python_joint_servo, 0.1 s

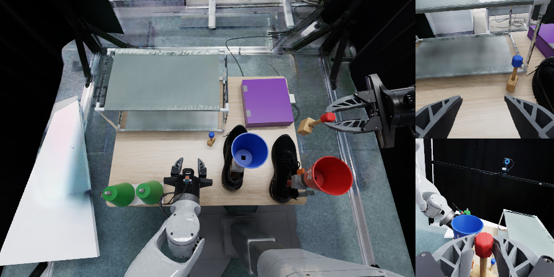R joints -58 -22 57 -114 58 5 60, 334 -59 423, -4 97 -22, 98 7 16, 22. L joints 144 -40 -87 -131 -39 7 31, 305 262 138, 84 -1 -55, -5 -100 -6, 50. Camera 165 202 792, 32 0 -95, -1 -100 0
right.servo_j([-1.014, -0.392, 0.996, -1.989, 1.011, 0.083, 1.051])
right.gripper.move(0.022)
left.servo_j([2.516, -0.693, -1.515, -2.283, -0.687, 0.120, 0.545])
left.gripper.move(0.050)

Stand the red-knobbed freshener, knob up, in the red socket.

right.servo_j([-0.991, -0.369, 1.020, -2.030, 1.056, 0.130, 1.062])
right.gripper.move(0.000)
left.servo_j([2.464, -0.647, -1.530, -2.273, -0.732, 0.173, 0.490])
